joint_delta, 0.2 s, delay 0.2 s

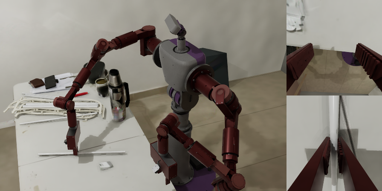R joints 4 103 -39 -30 127 63 63, 658 -53 21, 7 13 -99, -44 -89 -14, 9. L joints 32 45 -46 -118 -78 117 -61, 366 405 129, -7 -2 -100, 0 -100 2, 66. Base. Head -20 54. Camera 923 1254 1279, -39 -73 -56, -88 47 0

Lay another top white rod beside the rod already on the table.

R500500500500500500500510 B500500500 E500500
